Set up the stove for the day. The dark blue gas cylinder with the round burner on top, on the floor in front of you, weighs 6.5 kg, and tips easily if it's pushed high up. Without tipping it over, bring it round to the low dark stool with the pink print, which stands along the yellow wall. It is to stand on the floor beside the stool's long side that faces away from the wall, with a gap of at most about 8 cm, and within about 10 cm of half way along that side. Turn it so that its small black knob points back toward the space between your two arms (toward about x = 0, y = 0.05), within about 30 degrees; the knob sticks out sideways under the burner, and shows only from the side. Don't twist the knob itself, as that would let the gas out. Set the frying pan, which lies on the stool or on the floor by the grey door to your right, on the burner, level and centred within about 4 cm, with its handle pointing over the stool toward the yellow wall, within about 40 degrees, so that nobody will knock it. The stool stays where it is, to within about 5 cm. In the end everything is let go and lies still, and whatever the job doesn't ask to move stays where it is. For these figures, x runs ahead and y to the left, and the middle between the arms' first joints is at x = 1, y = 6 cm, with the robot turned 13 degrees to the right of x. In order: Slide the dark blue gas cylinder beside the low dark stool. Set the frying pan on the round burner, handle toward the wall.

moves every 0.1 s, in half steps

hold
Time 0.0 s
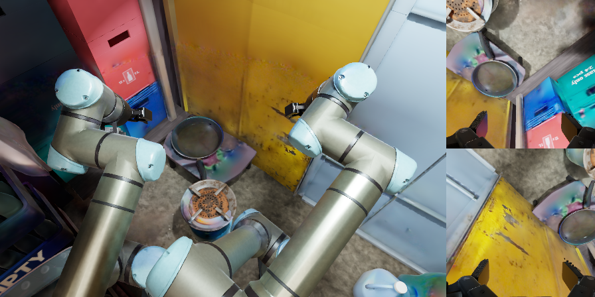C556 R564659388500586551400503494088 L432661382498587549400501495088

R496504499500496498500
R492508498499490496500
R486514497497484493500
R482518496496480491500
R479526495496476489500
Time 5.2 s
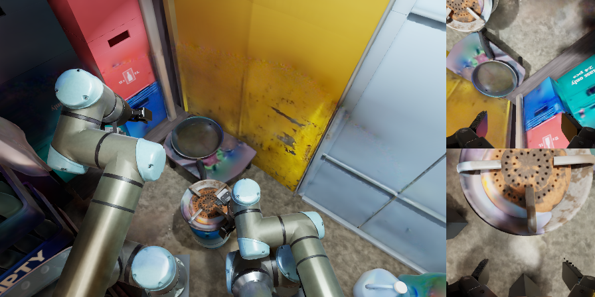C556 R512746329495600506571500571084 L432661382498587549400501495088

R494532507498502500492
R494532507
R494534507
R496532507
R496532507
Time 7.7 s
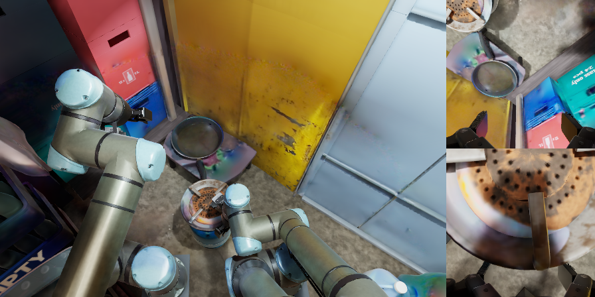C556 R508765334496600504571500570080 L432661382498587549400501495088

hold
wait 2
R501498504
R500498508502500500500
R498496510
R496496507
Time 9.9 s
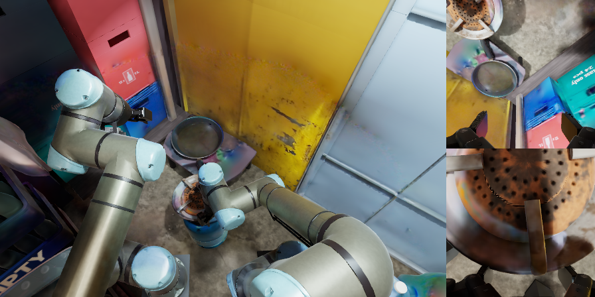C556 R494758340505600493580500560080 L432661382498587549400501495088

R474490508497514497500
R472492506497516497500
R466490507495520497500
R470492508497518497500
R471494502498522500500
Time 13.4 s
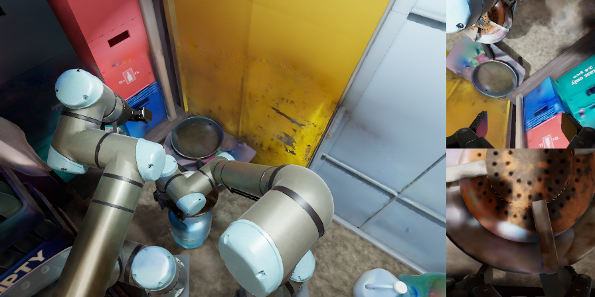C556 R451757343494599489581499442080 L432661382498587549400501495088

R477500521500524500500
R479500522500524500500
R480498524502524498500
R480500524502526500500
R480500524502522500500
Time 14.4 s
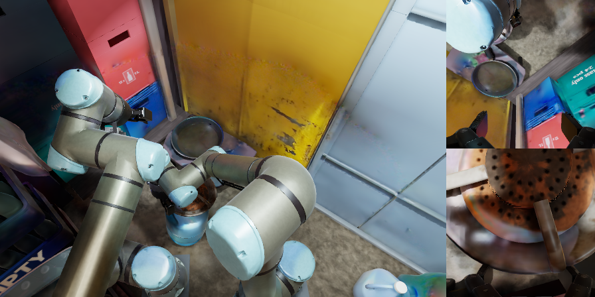C556 R442757353490599493554499416080 L432661382498587549400501495088

R488502528502524500500
R485504523500520498500
R480508518501520494500
R476510517504520493500
R478510516504518493500
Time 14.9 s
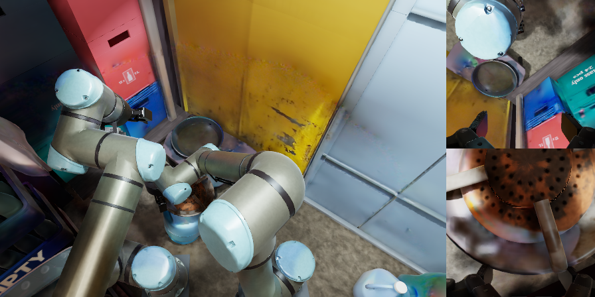C556 R437758357491600496539499408080 L432661382498587549400501495088

R479510514504514493500
R477512513502514490500
R475514513502514490500
R475514513502514490500
R481512512504510493500
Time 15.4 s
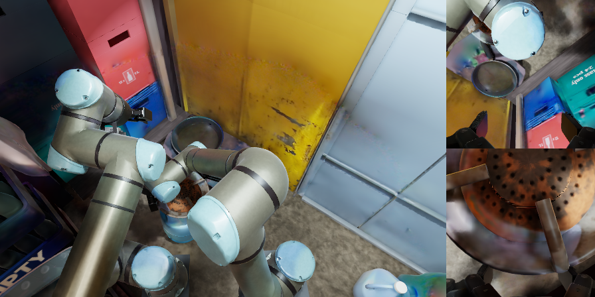C556 R431760359497600498529499404080 L432661382498587549400501495088

R481514510504508493500
R479514510504508491500
R475516509502508490500
R477516509503508488500
R477518509502508490500
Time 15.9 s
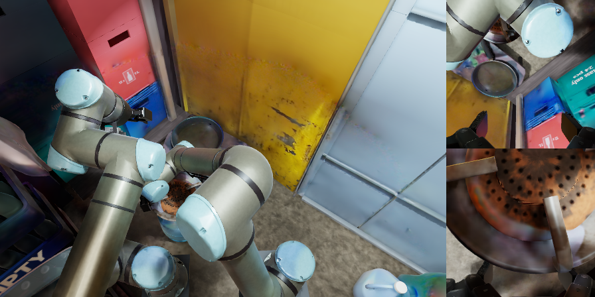C556 R425763360503600500523499403080 L432661382498587549400501495088

R484514509504506491500
R487512505504504493500
R487512501502500492500
R484510498
R484504498
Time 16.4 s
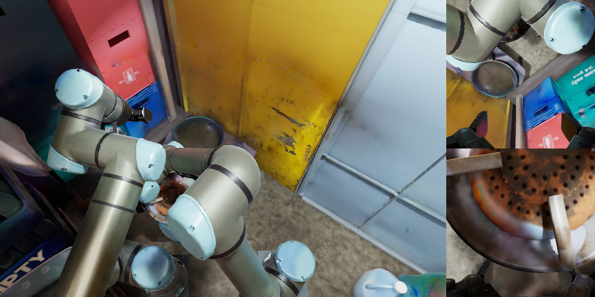C556 R421765360507600501522499402080 L432661382498587549400501495088

R480500498
R472498498
R468498495
R479498495
R486454497
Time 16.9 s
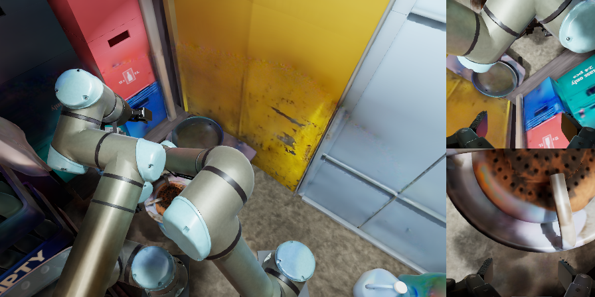C556 R415764359508600501521499402080 L432661382498587549400501495088

R490408498
R490368500
R496368499
R498414502
R500464502
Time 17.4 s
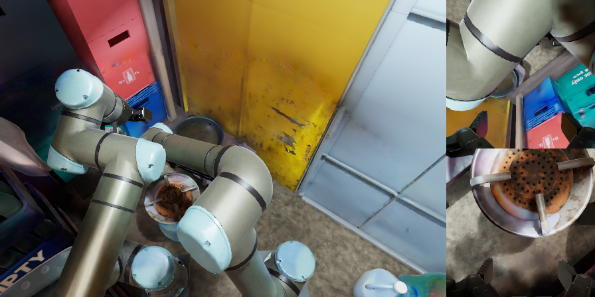C556 R414741359508600501521499402080 L432661382498587549400501495088

R500500500
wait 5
R505500495500492500500
R513500489502484500500
R522498482502472500500
R530498478503466503500
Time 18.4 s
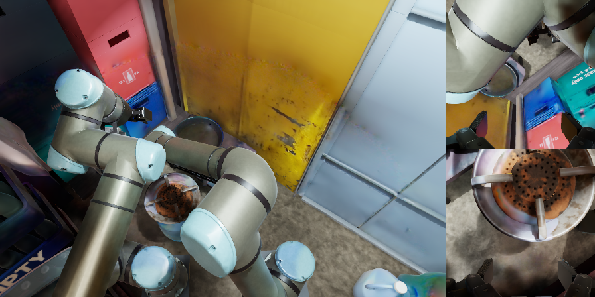C556 R417742357507600503533500405080 L432661382498587549400501495088

R535500473503458503500
R540500468504452501500
R545502465504448499500
R551502462504444499500
R554504459506440499500
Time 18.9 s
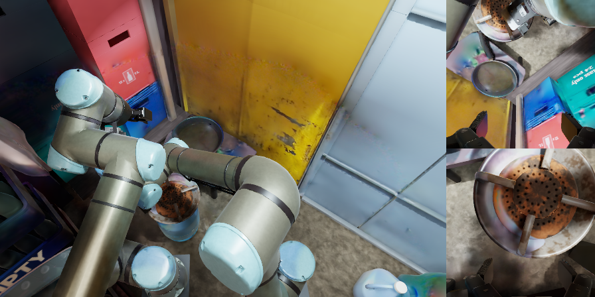C556 R427743349505600508567503426080 L432661382498587549400501495088

R559504458506438499500
R559508456507438497500
R561508456507438497500
R561510458507438497500
R560510460507442495500
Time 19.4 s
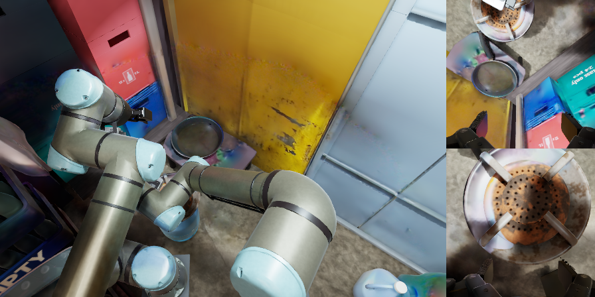C556 R441745339501599514594504466080 L432661382498587549400501495088

R558512462507446495500
R553512463507450495500
R548510468507454495500
R541510472505460495500
R533508479505468497500
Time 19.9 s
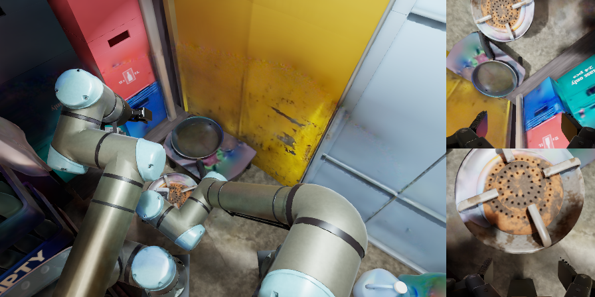C556 R452747332499598519600501503080 L432661382498587549400501495088

R526506483502476498500
R516502491502486498500
R507500495502494498500
hold
hold
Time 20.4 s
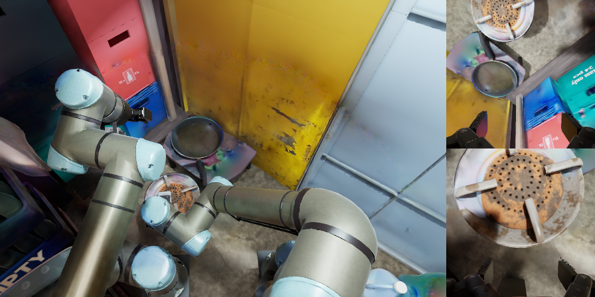C556 R455748330498598521599500512080 L432661382498587549400501495088

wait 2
R496510501498502500500
R490522500496506499500
R485530501494508501500
R485530501496508501500
R485530501496508501500
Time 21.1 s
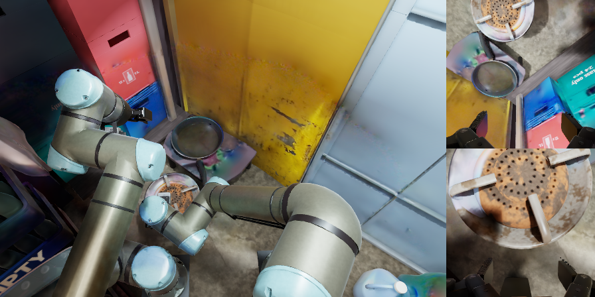C556 R453753330499598518600500507080 L432661382498587549400501495088

R485530501496508499500
R484530500496508499500
R488520499
R493522503
R497524505
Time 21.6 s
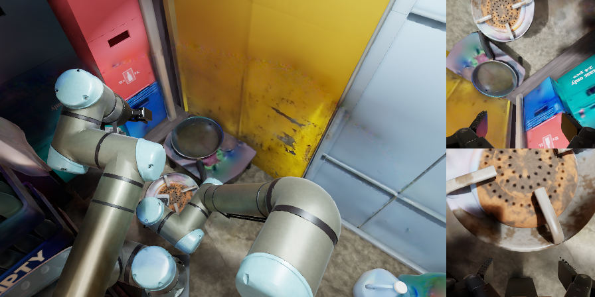C556 R451759330500599516600500503080 L432661382498587549400501495088

R498532508
R501534506
R501528504
R500522508
R499514512
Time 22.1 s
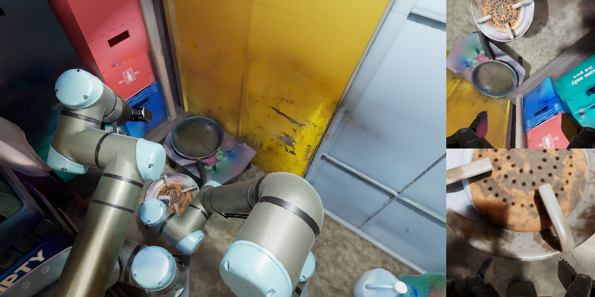C556 R451765332500599516600500503080 L432661382498587549400501495088

R501510515
R499504512
R497500512
R497496512
R497496512498500502500
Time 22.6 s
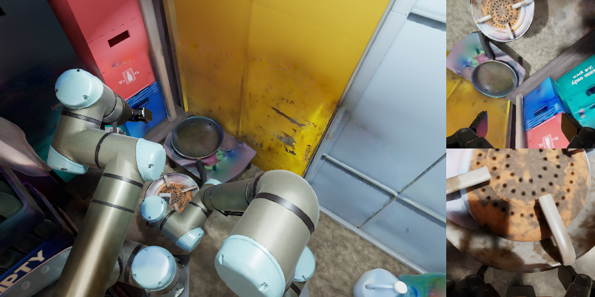C556 R451765335500599516600500503080 L432661382498587549400501495088

R500494510
R497490516494502501500
R493486523492502500500
R489482532492506500500
R487482532492508500500
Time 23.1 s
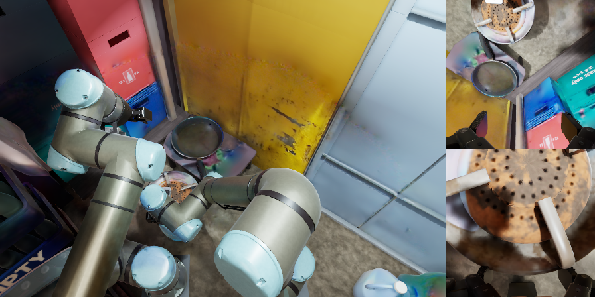C556 R450763338500599510600500501080 L432661382498587549400501495088

R487482532494510501500
R485484531492508500500
R489490522496506501500
R487490524496508501500
R487490522494510501500
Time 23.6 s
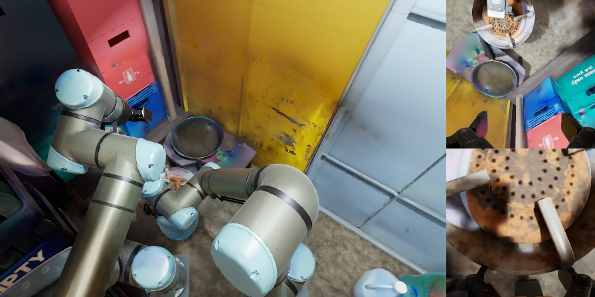C556 R447761343500600505600500495080 L432661382498587549400501495088

R483486531492514500500
R483488531492514500500
R486490528496512501500
R484492525496514501500
R482492525496516501500
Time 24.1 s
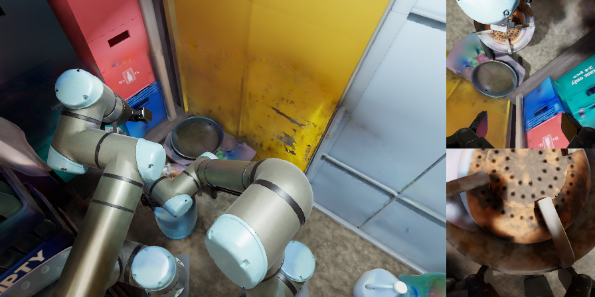C556 R444758348500600499599500485080 L432661382498587549400501495088

R477492528494520501500
R482492527494518501500
R479496522496522501500
R474498517500526500500
R471500512500528500500
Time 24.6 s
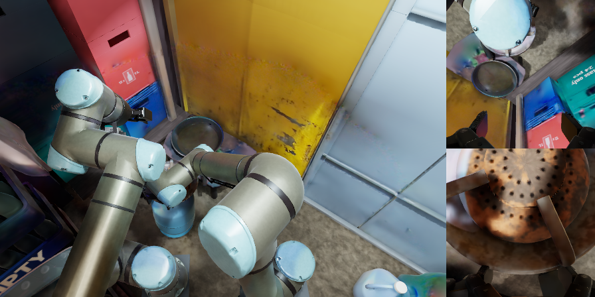C556 R438757353499600496595500468080 L432661382498587549400501495088

R470500514500526500500
R472500516500526500500
R470502516502528500500
R471502518500528498500
R473502521500528498500
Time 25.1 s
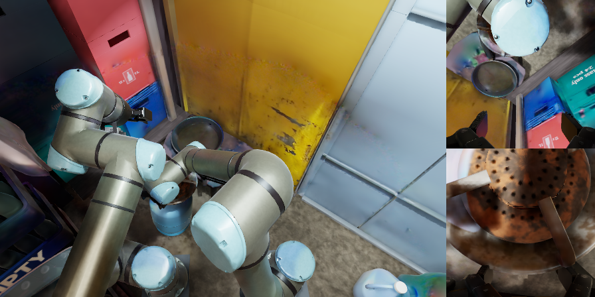C556 R431757356498600496586500448080 L432661382498587549400501495088

R475500521500526498500
R477502520500528500500
R476502523500528500500
R476502523500528500500
R480502526500526498500
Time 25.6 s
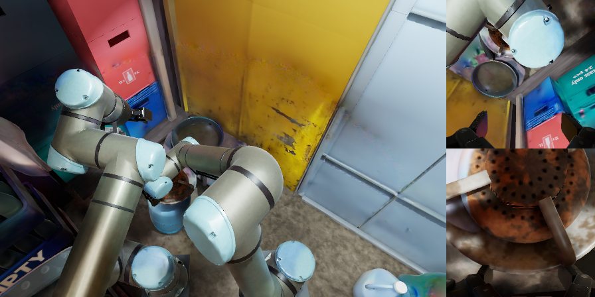C556 R425757360497600497573500431080 L432661382498587549400501495088

R482502527500526498500
R482502527500526498500
R482502527500528500500
R483502529500528500500
R485502529500528500500
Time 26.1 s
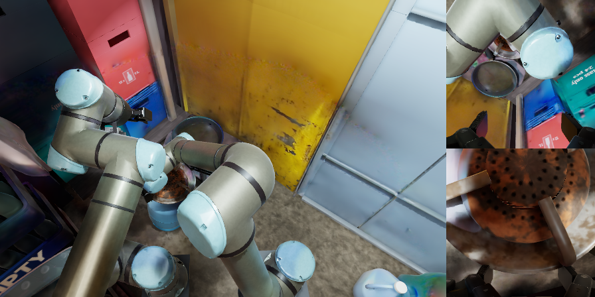C556 R421757365496600497557500418080 L432661382498587549400501495088

R487502530500528498500
R487502530500528498500
R489504532500528498500
R489504532500528500500
R493504533500528498500
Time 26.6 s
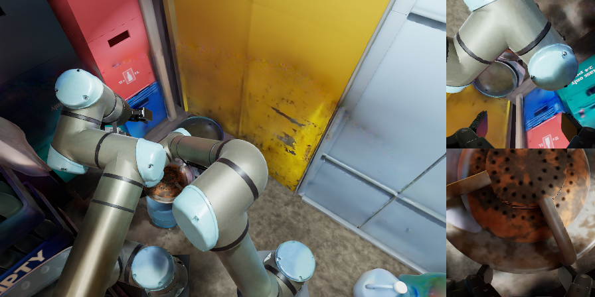C556 R417757372496600498537500407080 L432661382498587549400501495088

R493504531500526498500
R495504534500526498500
R497504534498528500500
R497504534498528500500
R499504533498528498500
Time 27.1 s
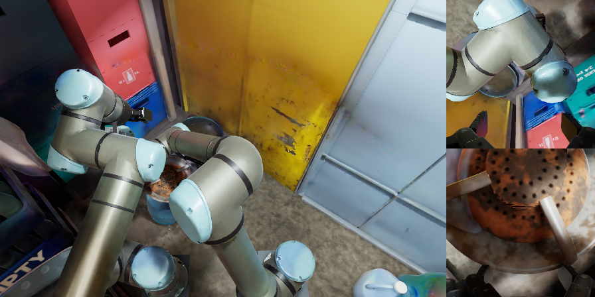C556 R415757379496600499517500401080 L432661382498587549400501495088

R499504533500528498500
R501504533500528498500
R503504533500526500500
R505504534500526498500
R505504534498528498500
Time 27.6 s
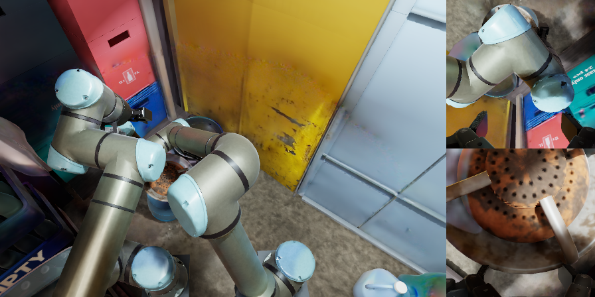C556 R415757386496600500496500400080 L432661382498587549400501495088

R505504532498528498500
R507504532498528500500
R510504531500526500500
R503508531498524498500
R495510530497522493500
